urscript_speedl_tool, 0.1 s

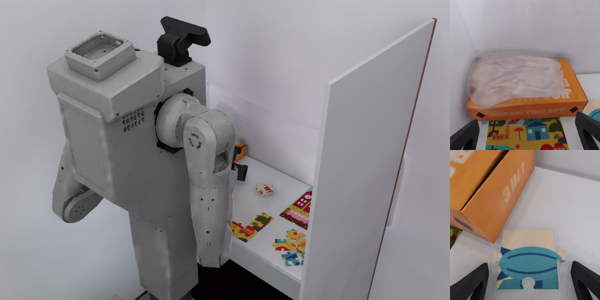R 43 1292 1725, 19 62 76, 96 6 -29, 74. L -120 1154 1780, 60 35 72, 76 2 -65, 89. Camera 1307, 0 56 83, 100 0 0

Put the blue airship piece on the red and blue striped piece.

speedl(in_tool([-0.005, 0.003, 0.007, 0.00, 0.00, 0.00]), a=5) # right
rq_move(45) # right
speedl(in_tool([0.000, 0.000, 0.000, 0.00, 0.00, 0.00]), a=5) # left
rq_move(2) # left
